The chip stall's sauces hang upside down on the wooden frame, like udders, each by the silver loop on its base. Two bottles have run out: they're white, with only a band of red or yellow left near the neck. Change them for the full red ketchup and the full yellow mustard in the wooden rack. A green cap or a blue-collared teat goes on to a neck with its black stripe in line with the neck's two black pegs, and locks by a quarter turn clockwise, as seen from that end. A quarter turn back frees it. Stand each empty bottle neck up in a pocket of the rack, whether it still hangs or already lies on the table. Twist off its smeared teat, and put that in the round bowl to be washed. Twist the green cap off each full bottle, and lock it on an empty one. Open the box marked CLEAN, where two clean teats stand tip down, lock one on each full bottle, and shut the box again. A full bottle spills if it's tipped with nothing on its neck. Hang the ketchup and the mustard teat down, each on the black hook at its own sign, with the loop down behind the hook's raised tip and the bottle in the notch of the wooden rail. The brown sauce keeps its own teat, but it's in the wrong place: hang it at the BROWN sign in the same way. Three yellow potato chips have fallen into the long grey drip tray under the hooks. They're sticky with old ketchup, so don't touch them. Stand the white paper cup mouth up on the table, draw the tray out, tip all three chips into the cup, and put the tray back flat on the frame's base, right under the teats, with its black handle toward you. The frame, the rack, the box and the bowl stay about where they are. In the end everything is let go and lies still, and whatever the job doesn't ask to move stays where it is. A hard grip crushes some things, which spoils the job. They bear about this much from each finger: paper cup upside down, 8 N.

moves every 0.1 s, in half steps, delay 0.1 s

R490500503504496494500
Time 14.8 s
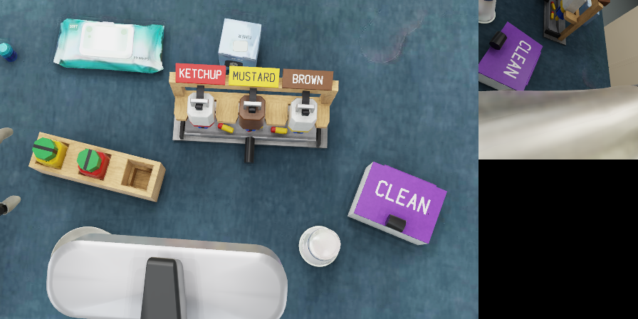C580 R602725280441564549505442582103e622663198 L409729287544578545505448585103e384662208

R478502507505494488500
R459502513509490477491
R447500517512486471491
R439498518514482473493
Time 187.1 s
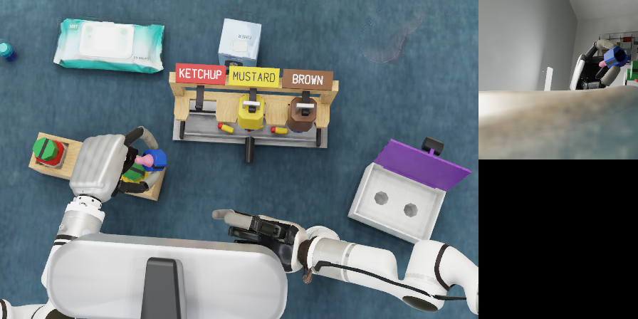C580 R494730269427458553460590517041e604673235 L463743294574565516491485599034e398673237

L472508530488478525490
L472504528488478525490
L471504520485478523490
L469504514486478525490
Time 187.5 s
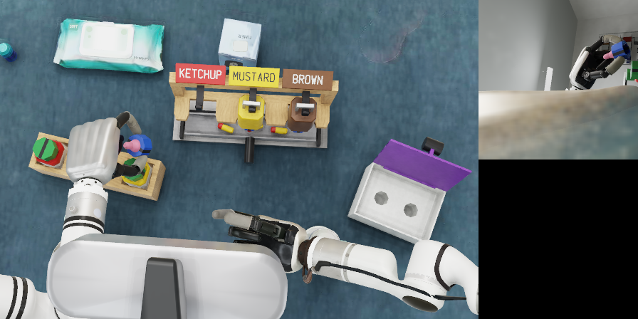C580 R494730269427458553460590517041e604673235 L456745300557580520478492597034e404671244

L464504504486478525490
L460502499486478525490
L453504489486478525490
L455504487485480523490
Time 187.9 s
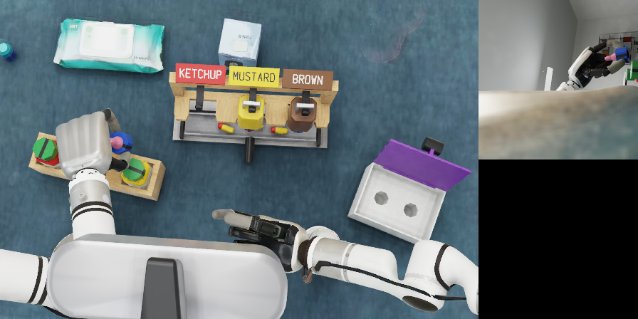C580 R494730269427458553460590517041e604673235 L448746301537591518464496593034e411670251

L471502490491488513490
L477500491493490510490
L471502488491490513490
L475500490493490510490
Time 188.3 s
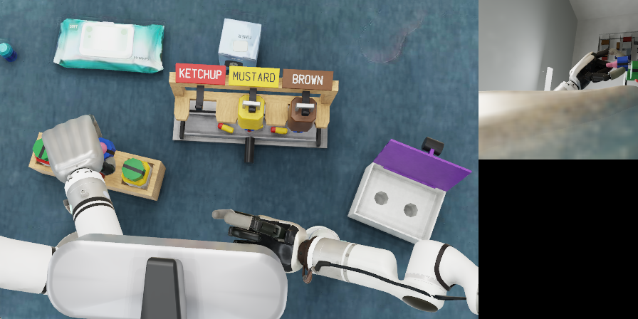C580 R494730269427458553460590517041e604673235 L441746298525596513456499590034e414669253

L480500493495492510490
L486500495497494508490
L488502495496494506490
L488502495496494506490
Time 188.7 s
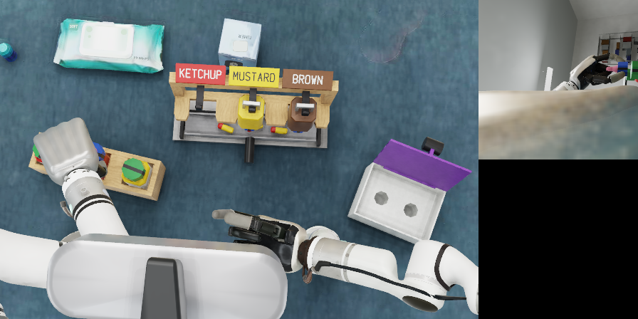C580 R494730269427458553460590517041e604673235 L437746297518598510451499587034e416669255

L488500495496494506490
L486500495496496506490
L488500497496496504490
L494500498
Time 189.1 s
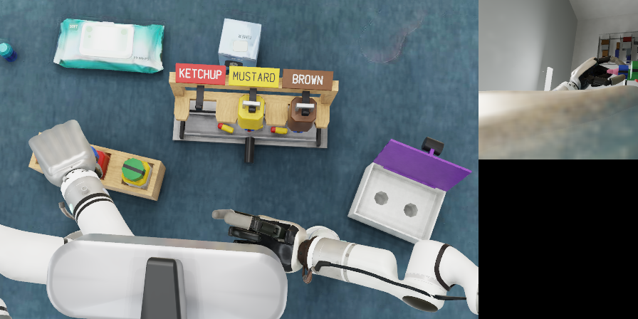C580 R494730269427458553460590517041e604673235 L434747295513599508448500586034e418670255

hold
hold
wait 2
L500504502502502500490
L502510502
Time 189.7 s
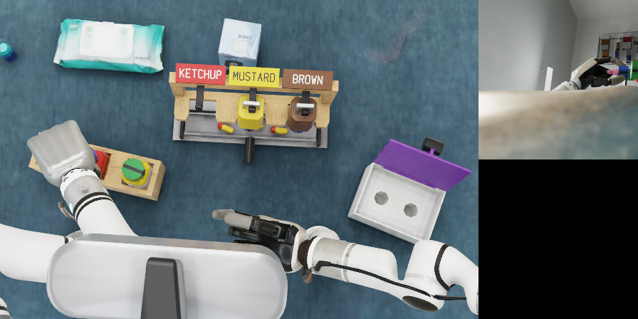C580 R494730269427458553460590517041e604673235 L434747295513599508448500585034e418670255

L502516500
L500516500
L498516500
L500516500
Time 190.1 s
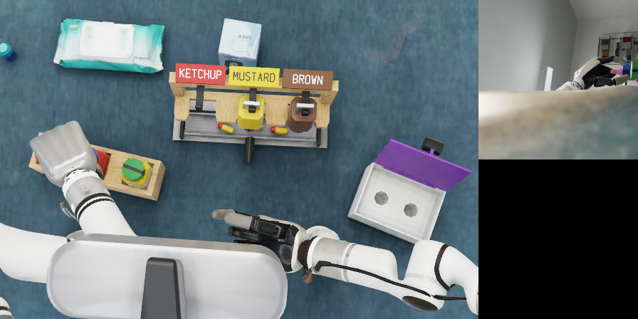C580 R494730269427458553460590517041e604673235 L434749296513599508448499586034e418671255

L500516498
L500516498
L500516500
L500512500
